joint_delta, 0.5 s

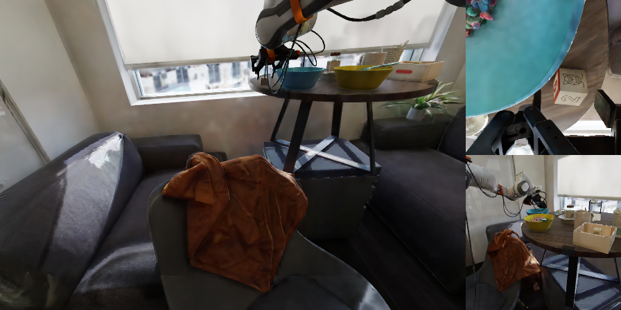R joints 18 50 -29 -61 7 139 27, 889 -34 35, 50 -25 -83, 44 90 -1, 56. Camera 191 530 144, 77 -42 -49, -50 -86 -5

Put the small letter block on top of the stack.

R489519510513502523494500
